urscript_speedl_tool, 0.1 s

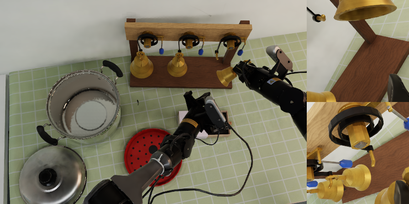R 247 776 376, -37 64 68, 70 67 -25, 11. L 170 869 322, 49 42 76, 53 56 -64, 20. Camera 987, 0 94 34, 100 0 0

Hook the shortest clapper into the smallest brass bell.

speedl(in_tool([0.000, 0.000, 0.000, 0.00, 0.00, 0.00]), a=5) # right
rq_move(255) # right
speedl(in_tool([-0.007, 0.062, 0.002, -0.68, -0.20, 0.03]), a=5) # left
rq_move(204) # left
